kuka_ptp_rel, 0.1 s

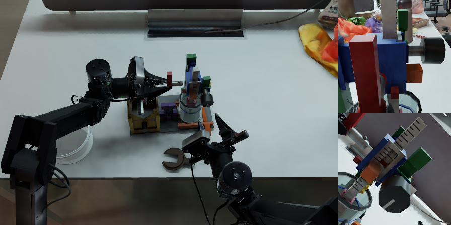R joints 39 95 31 68 25 -42, 382 -82 168, 96 26 1, 19 -73 66, 49. L joints -12 128 84 41 69 8, 491 37 171, 16 -99 -2, -99 -16 -5, 18. Camera -4 -5 852, 51 4 -86, 6 -100 0

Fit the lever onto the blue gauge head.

R: PTP_REL {A1 -0.08, A2 -0.38, A3 0.02, A4 -0.58, A5 -0.25, A6 0.25}
R: GRIP(49.8)
L: PTP_REL {A1 0.05, A2 0.02, A3 -0.08, A4 0.09, A5 0.05, A6 0.00}
L: GRIP(0.0)
